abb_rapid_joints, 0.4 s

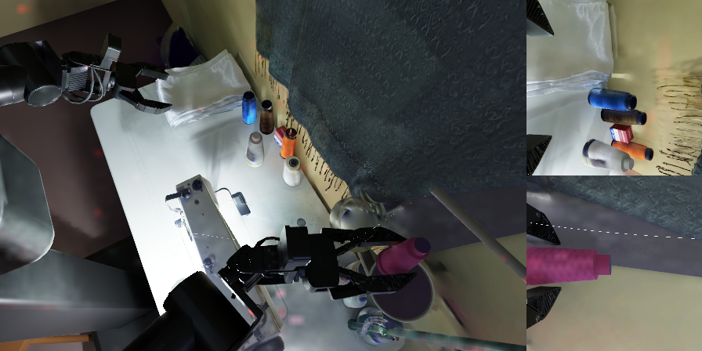R joints 18 -18 11 -114 -9 -1 -40, 472 -326 370, 91 -41 -2, -41 -91 8, 48. L joints 42 7 22 -107 3 2 -31, 275 339 152, 80 -21 -57, -27 -96 -3, 103. Camera 243 -290 862, 19 36 -92, 89 -46 0
T_ROB_R: MoveAbsJ [18.4,-18.1,10.6,-113.8,-8.5,-0.6,-40.0], vmax, fine, tool0;
T_ROB_R: g_MoveTo 47.7;
T_ROB_L: MoveAbsJ [41.6,7.4,21.5,-106.8,2.6,2.1,-30.8], vmax, fine, tool0;
T_ROB_L: g_MoveTo 103.0;

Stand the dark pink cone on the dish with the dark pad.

T_ROB_R: MoveAbsJ [16.4,-19.5,10.5,-110.1,-12.1,-5.0,-43.4], vmax, fine, tool0;
T_ROB_R: g_MoveTo 2.1;
